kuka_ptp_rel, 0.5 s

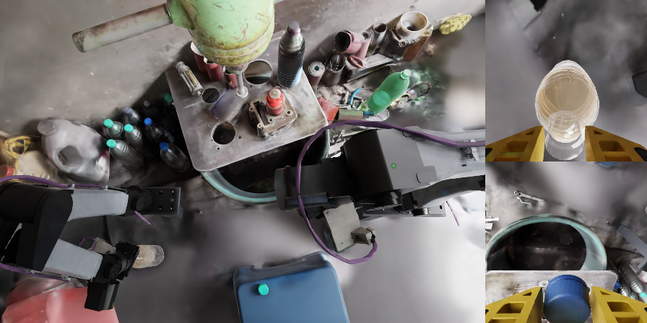R joints 98 86 94 -89 2 -109, -34 -89 250, 1 17 -99, -46 88 14, 29. L joints 171 100 22 -14 16 102, -161 430 -74, 7 26 -96, 93 -36 -2, 24. Camera -126 -9 812, 29 10 -95, 2 -100 -9

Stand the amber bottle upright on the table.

R: GRIP(18.3)
L: PTP_REL {A1 -9.80, A2 -22.73, A3 2.72, A4 -27.19, A5 -6.32, A6 -8.98}
L: GRIP(13.4)
